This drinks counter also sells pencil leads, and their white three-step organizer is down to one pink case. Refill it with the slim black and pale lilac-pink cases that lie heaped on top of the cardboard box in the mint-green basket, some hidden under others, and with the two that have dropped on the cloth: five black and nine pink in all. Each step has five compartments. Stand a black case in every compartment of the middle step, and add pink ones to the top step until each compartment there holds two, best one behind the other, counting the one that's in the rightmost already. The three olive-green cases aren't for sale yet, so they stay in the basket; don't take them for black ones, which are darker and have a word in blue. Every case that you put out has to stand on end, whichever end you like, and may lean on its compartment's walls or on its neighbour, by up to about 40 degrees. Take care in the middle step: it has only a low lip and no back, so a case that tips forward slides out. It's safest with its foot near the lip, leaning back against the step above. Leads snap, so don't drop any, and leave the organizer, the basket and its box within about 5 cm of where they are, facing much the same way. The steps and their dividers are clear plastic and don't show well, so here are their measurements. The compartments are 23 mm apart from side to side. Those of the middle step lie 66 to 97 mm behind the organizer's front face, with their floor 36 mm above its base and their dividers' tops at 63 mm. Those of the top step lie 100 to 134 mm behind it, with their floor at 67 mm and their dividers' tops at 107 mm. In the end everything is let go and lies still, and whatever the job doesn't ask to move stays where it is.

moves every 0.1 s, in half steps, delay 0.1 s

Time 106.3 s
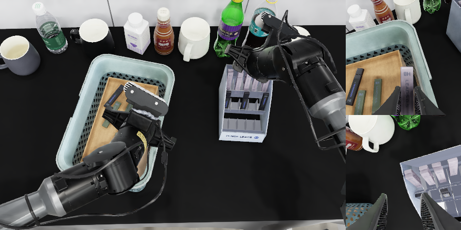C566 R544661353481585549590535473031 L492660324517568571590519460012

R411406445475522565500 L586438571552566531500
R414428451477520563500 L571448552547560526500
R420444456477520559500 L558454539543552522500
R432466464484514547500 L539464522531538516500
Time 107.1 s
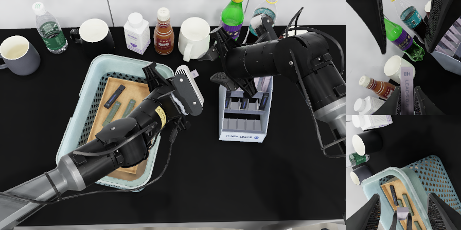C566 R521646342448577538552564443045 L511650338545546577549559436012

R467496486504500504500 L502486500
R482492491 L504486500
R490490493 L504486500
R496490496 L502486500
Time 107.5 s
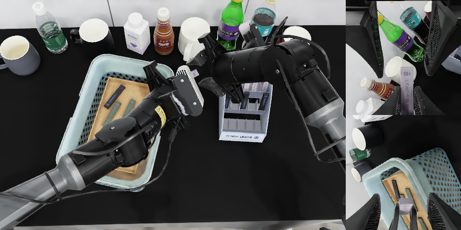C566 R517648340447576538551564443045 L511650338545545577547561436012

R496488496 L502490500
R496488496 L500494500
R496488496 L500496500
R496488496
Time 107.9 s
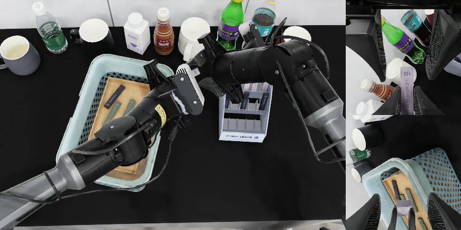C566 R516647340447576539550565443045 L512649338546545577548560436012

R498492496
R498496498
hold
hold
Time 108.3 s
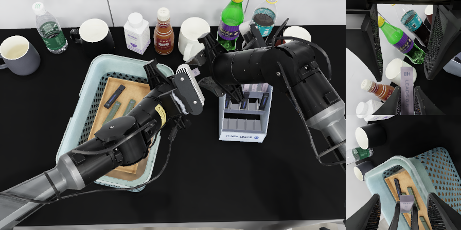C566 R516646340447575540550566444045 L512649338546545577548560436012

hold
R500500500500500500464
R500500500500500500464
R500500500500500500478
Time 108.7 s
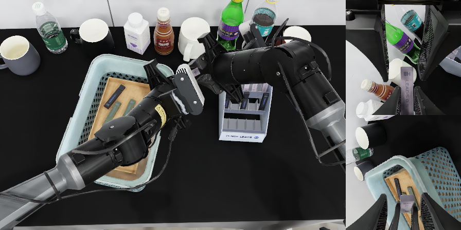C566 R516646340447575540550566444022 L512649338546545577548560436012

hold
hold
hold
R500500500500500500506 L498500500500498500524
L498500500500498500524
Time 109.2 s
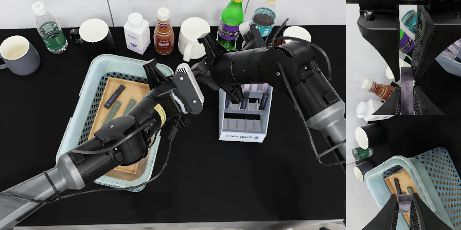C566 R516646340447575540550566444013 L511649338546545577548560436012

R508496502502496494500 L492500494494494498515
R516494505505494488500 L485502487490490495500
R545496514511488473500 L462506464474478491500
R571504522514484457500 L443512441461468486500
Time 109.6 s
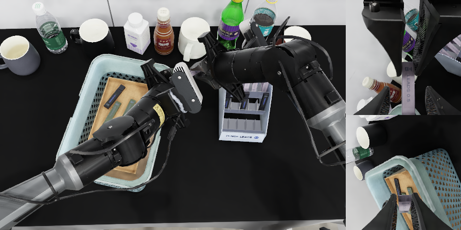C566 R517645340448575540553566447013 L510648338544545577552558437036

R606524538521478441500 L417530410447456483500
R632542547524474429500 L400544387439450483500
R645562554526472425500 L391560372433446482500
R647576552524472423500 L391568368433444480500
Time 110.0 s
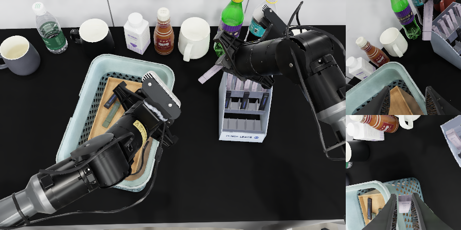C566 R533647346466582546577552464013 L497649324533560573572534439036

R632580549526472423500 L402580379433444480500
R614572548530472425500 L414586391433446480500
R582558542527474435500 L440582419439452485500
R554544535525478445500 L459576444447458487500
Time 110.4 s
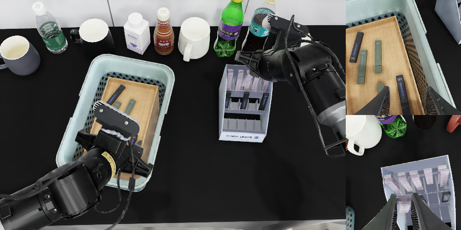C566 R553661353492584553597519484013 L482659306523579556591504458036

R531532526518486465500 L476560469460470492500
R515526519511494481500 L485546481472480497500
R505514510504498494500 L491530489484490501500
R502508506 L494522492490496503500
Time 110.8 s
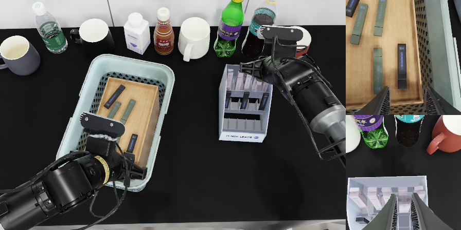C566 R559666357504579561600501493013 L479665301521587544596490474036

R502506504 L494520494494498506500
R502506502 L494520494494498506500
R502506502 L494520494494500506500
R502508502 L494520494494500506500
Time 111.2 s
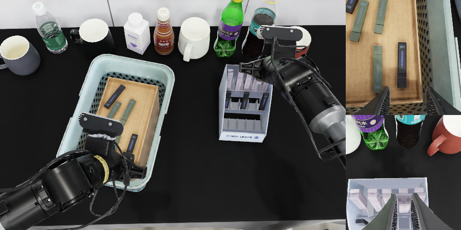C566 R559666357504579561600501493013 L479666301521588543596489476036

R502506502 L494516496496500506500
R500506502 L496512496
R500504502 L498506498
hold
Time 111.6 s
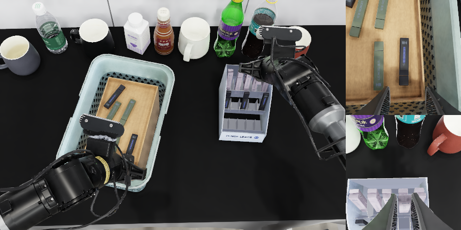C566 R558667357504579561600501493013 L478668300519589541597490476036

hold
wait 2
R500510498502500498500 L503504516500500502491
R500520498 L508510530498502504491
R500530498 L514522547498502506495
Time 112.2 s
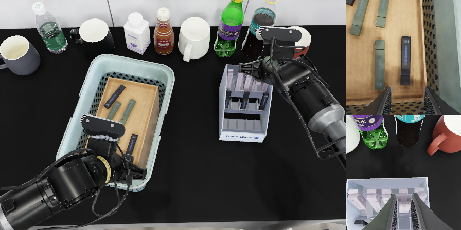C566 R559668357504579561600500493013 L478669301517590540597492477030

R500534498 L523530557498504504500
R498542498 L522530543
R498552498 L519528525
R498548498 L513520511502502494500
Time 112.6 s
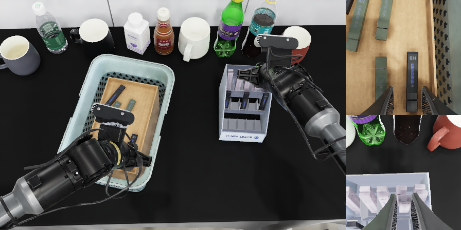C566 R559674357505579561600500492013 L479675308512592537597496477028

R498542498 L510522507
R500522500 L508514504
R500510500 L508506504
L508498504
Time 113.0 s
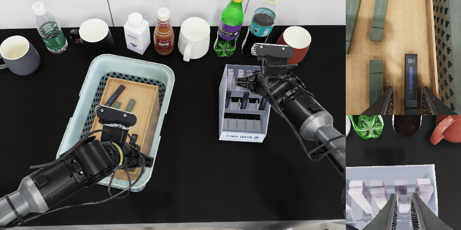C566 R559680356505579561600500492012 L480679308513592537597496476028

L508498504
L508498504
L506498502
hold
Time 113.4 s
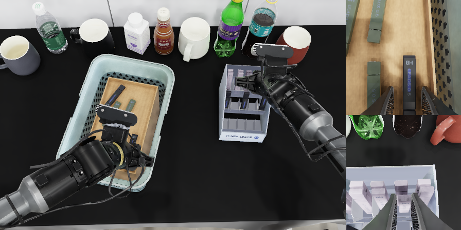C566 R559680357505579562600500492012 L480679308514591538597495475028

hold
hold
hold
R500500500500500498514 L500500500500500500481
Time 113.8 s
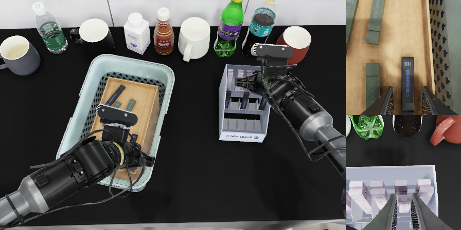C566 R559680357505579562600500493012 L481679309515591538597495475028

R500500500500500498507 L500500500500500500481
L500500500500500500490
hold
R500488500 L500484500
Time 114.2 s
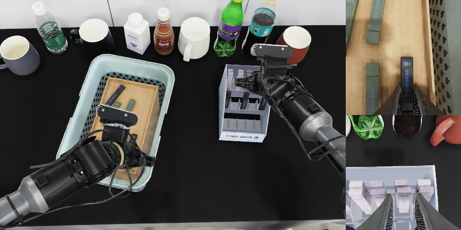C566 R559680357505578562600499493020 L481679309515591538597495475012

R500476504 L500470500
R496460500495506514500 L504446508516514507505
R490446495491510526500 L509430515531526514500
R467424480482518545500 L528418538549542521500
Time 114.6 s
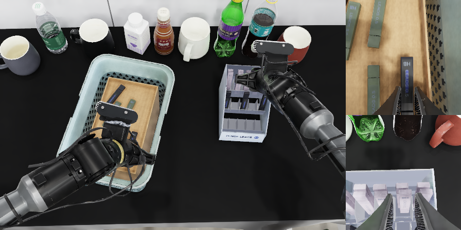C566 R559678357505579561600500492020 L481676309515591539597495475012

R452402469477522559500 L547408561563552525500
R428388458475524565500 L570406584569558528500
R412384451474524567500 L589410599571560528500
R401388449472526569525 L599416601571560528500
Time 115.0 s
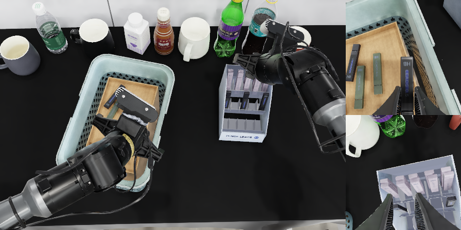C566 R551666354489585552594525479020 L487664317517579559587516454012

R391392446472526569525 L603420596571560528500
R390412450472524569514 L588434575565554525500
R394430454470524569500 L571444558557548523500
R412462465473520559500 L546458536541534514500
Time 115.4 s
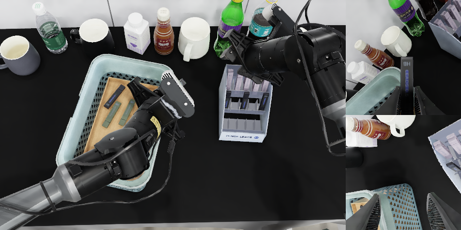C566 R534647346463582544571556457045 L504654333531555577560551439012

R425482472477518551500 L529466522532522510500
R437500479486510531500 L513476511518512505500
R443508481495506518500 L506486506510506503500
R455504484502502508500 L502494504
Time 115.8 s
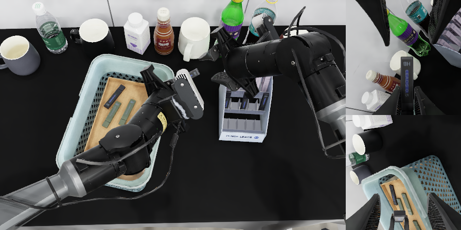C566 R522646342448577538553564444045 L509650337539545580550563440012

R467500488504502506500 L500496502
R484494495
R494490500 L500496502
R498486500 L500496502
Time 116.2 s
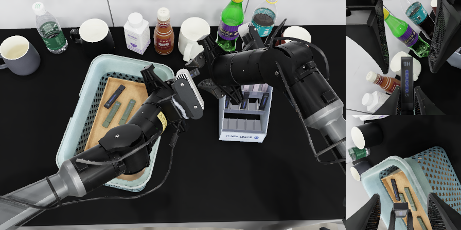C566 R516648340447576538551564443045 L509650337540545580550563440012

R500486500
R500486500
R500486500
R500488500
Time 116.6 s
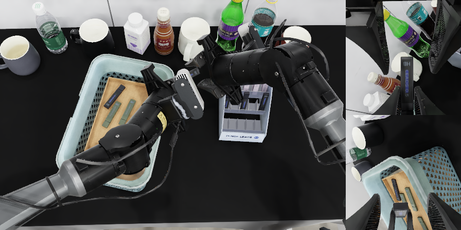C566 R516648340447575539550565443045 L509649337540544580549564441012

R500492500
R500496500
hold
hold
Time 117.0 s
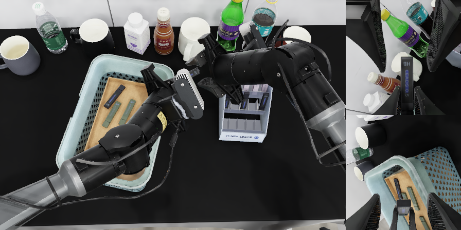C566 R516647340446574540550566444045 L509649337540544580549564441012

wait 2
R500500500500498500464
R500500500500498500464
R500500500500500498478
hold
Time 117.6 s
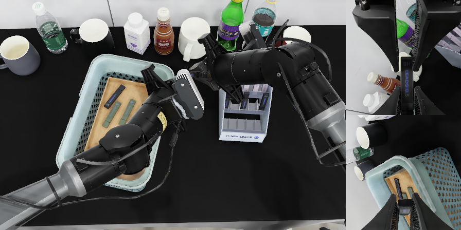C566 R516646340446574540550566445013 L509649337540544580549564441012

hold
hold
R500500498498500500506 L498498500500500500524
L498498498500500500524
R506500500500498494500 L492500494496496500515
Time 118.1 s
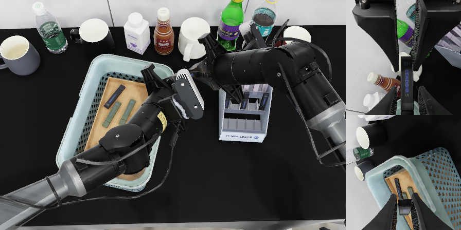C566 R516646340446574540550566444013 L509649337540544580549564441028

R514498505503496488500 L487500489490494499500
R537506512511488473500 L459504480476486497500
R557516519516482457500 L435504473466480492500
R581546524523476441500 L399512469454472490500
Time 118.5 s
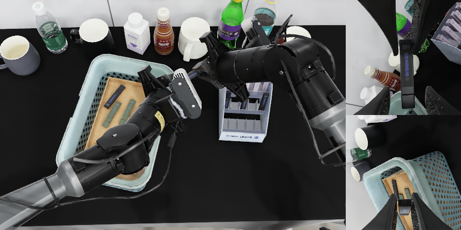C566 R518645340449576540554565447013 L508651336538548579550561439036

R599570529528474431500 L373520471444468489500
R605600529530472423500 L359538477439466489500
R605610529532470424500 L359552477437468489500
R590608533534470426500 L377564482437470487500
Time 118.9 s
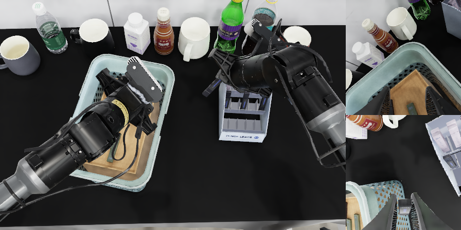C566 R534657343475585545584543467013 L486653333527569568567537436036

R574604532534468428500 L391572486437470489500
R551578529531472438500 L429570488444476489500
R529558524527474445500 L458564490450480489500
R513540521520484467500 L486546493464488492500
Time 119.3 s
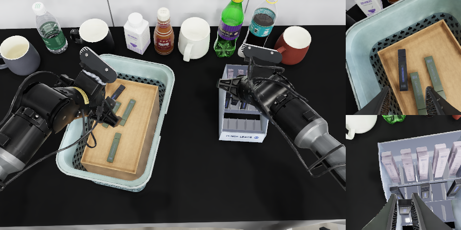C566 R546673347500582557599510486013 L467664333520586547580513442036

R505536518511490483500 L498532494476492493500
R499528512504496494500 L504516494486496495500
R498518506 L504508494492500498500
R500512502 L504504494
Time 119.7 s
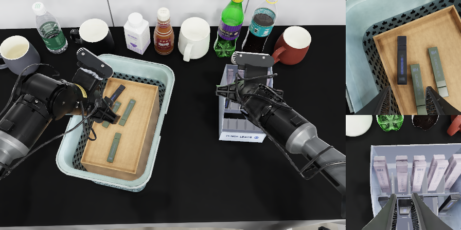C566 R547677349505578563600500492013 L466669333521590538584504446036

R500512500 L504502494
R500512500 L504502494
R500512500 L504502494
R500510500 L504502494
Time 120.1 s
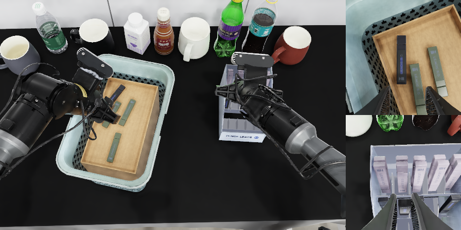C566 R547678349505578563600500492013 L466669332521590537584503446036

R500506502 L502502496
hold
hold
hold
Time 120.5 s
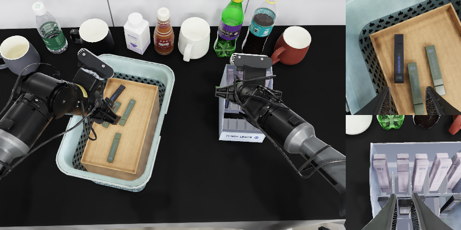C566 R547679349505578562600500493013 L467669332521591536584502445036

hold
R498502500498500500500 L505502512500498502491
R498506500 L509504524500498502491
R498508498496500502500 L519508553502498504495
R496510498494500502500 L524508573502498508500
R496510498494500502500 L522522569504496508500
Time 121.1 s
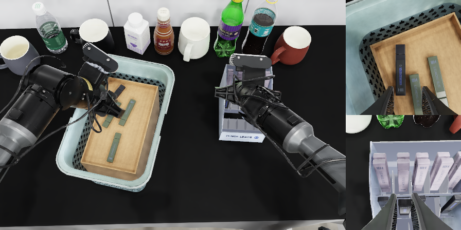C566 R547680349505579562600499493013 L469670338521591536584503445028

R496510500 L517534551504496508500
R498520500 L511536527502498506500
R500532500 L507530516
R500542500 L505520510
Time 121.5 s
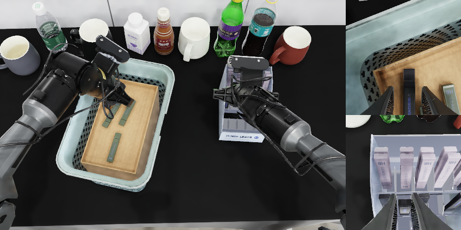C566 R546683349505580560600499493013 L471676345516592535584506446028

R502544500 L504520506
R504528502 L504516502
R504512502 L502510502
R504502502 L502506502
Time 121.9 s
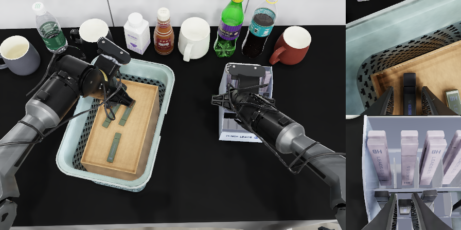C566 R546689349504580560600500494013 L471678345517592536584506446028

R504502500 L502506502
R504502500 L502504502
R504502500 L502504502
hold
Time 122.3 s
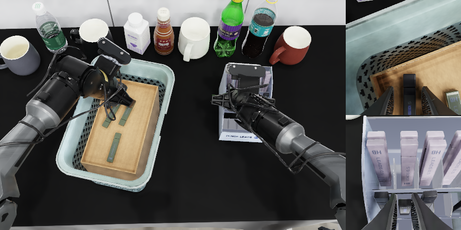C566 R546689349504580560600500493013 L471678346516592536584506446028

hold
hold
hold
hold
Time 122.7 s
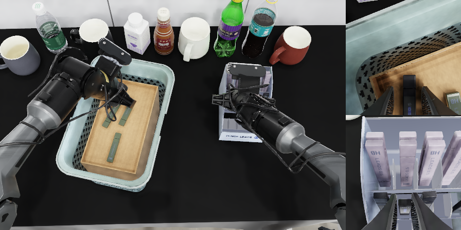C566 R546689349504580560600500493013 L472679346516592537584507446028

R502500498498500500514 L500500500500500500481
R502500498498500500507 L500500500500500500481
R500498498 L500500500500500500490
hold
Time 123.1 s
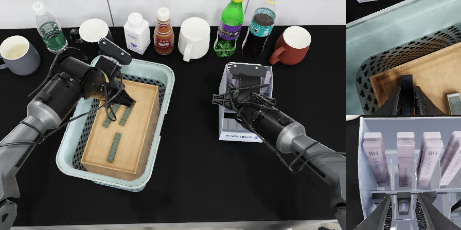C566 R546689349504580560600500493021 L471679346516592537584507446013

R500484502 L500490498
R500470504 L500478498
R496446500493508518500 L507460490500496500505
R490428493488514535500 L513442481500492500500
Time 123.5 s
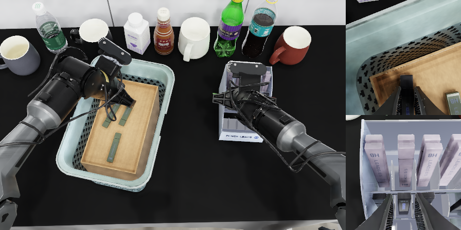C566 R546687350504581559600500493020 L472678346516592537584507447013

R473392483481522555500 L526446455500490500500
R457364476476526567500 L537456436502488500500
R439346471474528573500 L544472424502486500500
R430340468472526575500 L542488420500486500500
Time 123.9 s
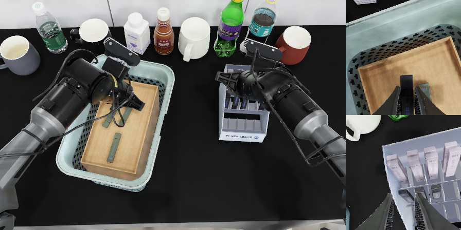C566 R542671349488585550594527477020 L478671339514591538587508451013

R424352466472526575525 L532510430498484500500
R420366464470528575525 L525522441498484500500
R428410468470524567514 L512528467500488500500
R435444475475522559500 L503524486502494498500
